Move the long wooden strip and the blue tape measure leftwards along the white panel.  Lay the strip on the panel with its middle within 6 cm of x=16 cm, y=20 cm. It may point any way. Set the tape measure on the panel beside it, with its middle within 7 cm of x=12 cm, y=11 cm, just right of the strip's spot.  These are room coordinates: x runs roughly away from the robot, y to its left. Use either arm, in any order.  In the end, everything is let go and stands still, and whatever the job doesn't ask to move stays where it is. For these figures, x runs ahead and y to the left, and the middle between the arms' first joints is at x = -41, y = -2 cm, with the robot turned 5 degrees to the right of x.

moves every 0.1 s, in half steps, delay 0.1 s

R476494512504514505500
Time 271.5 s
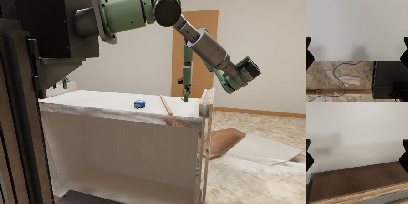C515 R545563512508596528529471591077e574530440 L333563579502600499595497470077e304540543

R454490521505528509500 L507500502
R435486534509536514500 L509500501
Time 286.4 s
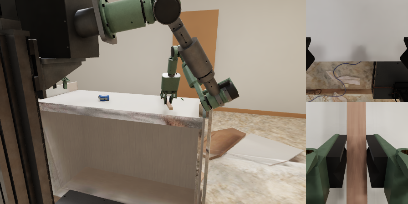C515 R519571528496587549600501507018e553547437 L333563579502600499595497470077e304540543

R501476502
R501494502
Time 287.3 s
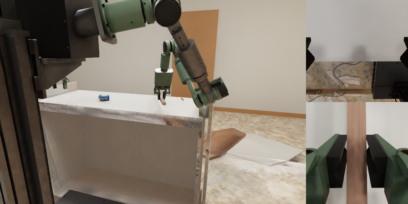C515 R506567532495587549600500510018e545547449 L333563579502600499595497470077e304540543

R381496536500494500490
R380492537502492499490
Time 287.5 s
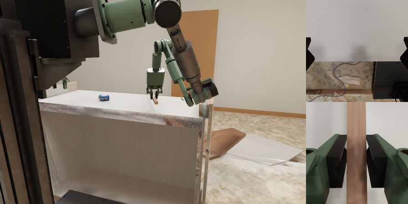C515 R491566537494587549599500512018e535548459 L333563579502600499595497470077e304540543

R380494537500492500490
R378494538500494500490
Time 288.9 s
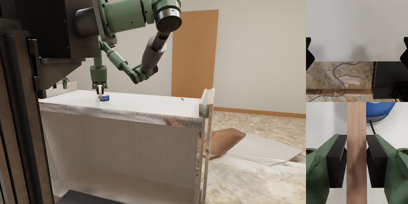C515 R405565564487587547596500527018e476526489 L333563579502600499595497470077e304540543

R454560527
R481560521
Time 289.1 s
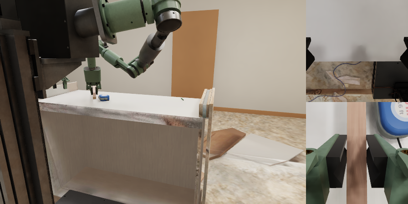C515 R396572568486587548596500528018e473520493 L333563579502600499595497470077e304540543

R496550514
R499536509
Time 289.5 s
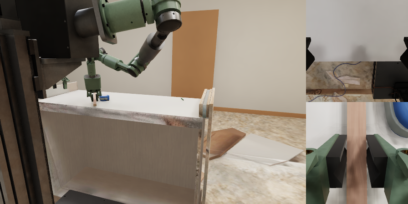C515 R395580570486587548596499528018e474519493 L333563579502600499595497470077e304540543

R498502501500498500519
R500500500500500500517
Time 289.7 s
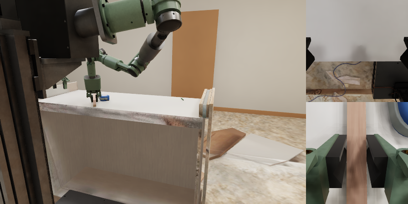C515 R395580570486587548596500529024e474519494 L333563579502600499595497470077e304540543

R500500500500500500506
hold
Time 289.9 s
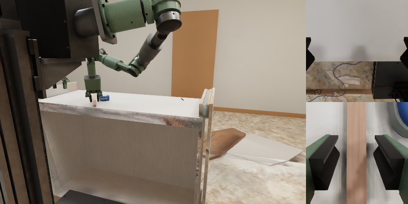C515 R395580570486587548596500529035e474519494 L333563579502600499595497470077e304540543

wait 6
R500474500
R500450500
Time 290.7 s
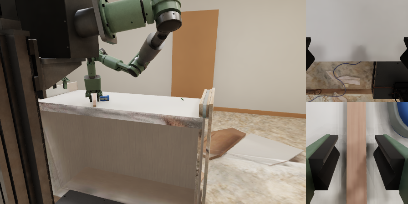C515 R395579570486587548596499529035e474519494 L333563579502600499595497470077e304540543

R504426494500500500540
R511412488500500500540
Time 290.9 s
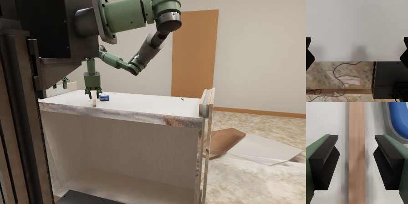C515 R395573570486586548596499529041e474517495 L333563579502600499595497470077e304540543

R536434455500500500529e520524491
R558460420500500500510e540554474
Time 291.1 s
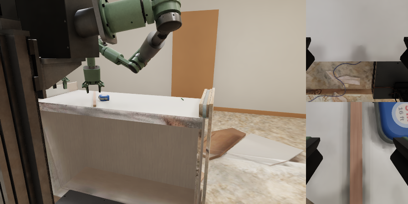C515 R397560566485586549595500530074e476518496 L333563579502600499595497470077e304540543

R561482417
R558494425
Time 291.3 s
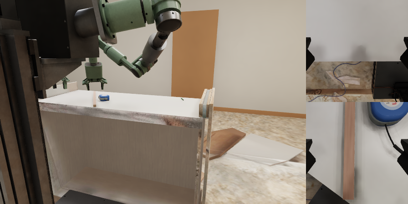C515 R402559558485586548595500530075e479521494 L333563579502600499595497470077e304540543

R548498440
R535498453
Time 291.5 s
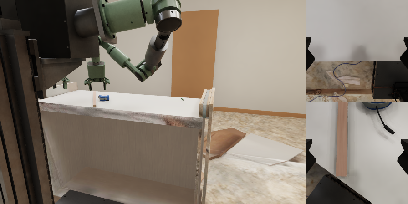C515 R408558551485586548596500529075e484525492 L333563579502600499595497470077e304540543

R518498477
R505500496e499508492
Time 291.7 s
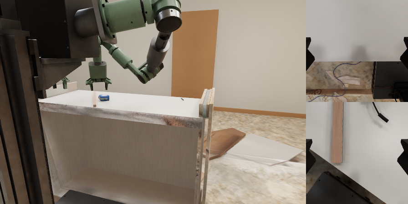C515 R411558547486586548596500529075e486528491 L333563579502600499595497470077e304540543

Re498506492
hold
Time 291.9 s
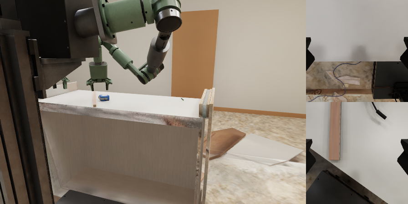C515 R412558547486586548596499529075e486528490 L333563579502600499595497470077e304540543

hold
hold
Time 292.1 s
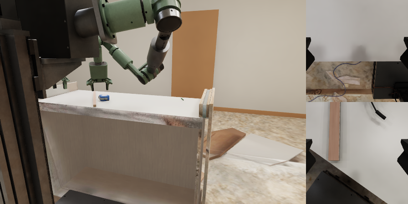C515 R412558547486586548596499529075e486528490 L333563579502600499595497470077e304540543

hold
hold
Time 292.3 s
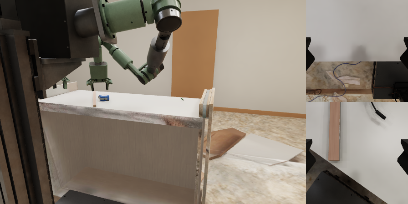C515 R412558547486586548596499529075e486528490 L333563579502600499595497470077e304540543

hold
hold
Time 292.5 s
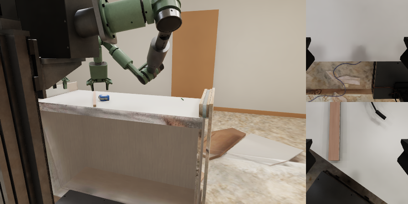C515 R412558547486586548596499529075e486528490 L333563579502600499595497470077e304540543

hold
hold
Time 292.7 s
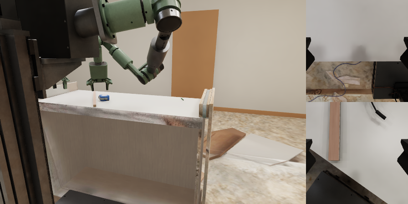C515 R412558547486586548596499529075e486528490 L333563579502600499595497470077e304540543

hold
hold
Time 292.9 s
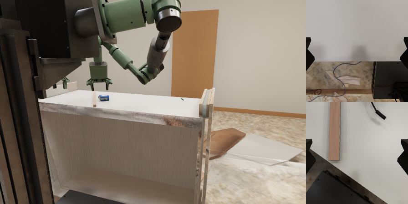C515 R412558547486586548596499529075e486528490 L333563579502600499595497470077e304540543

hold
hold
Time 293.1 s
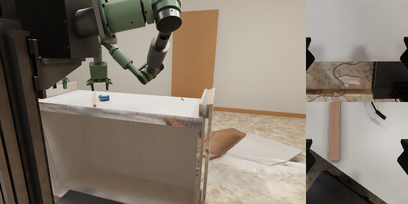C515 R412558547486586548596499529075e486528490 L333563579502600499595497470077e304540543

done
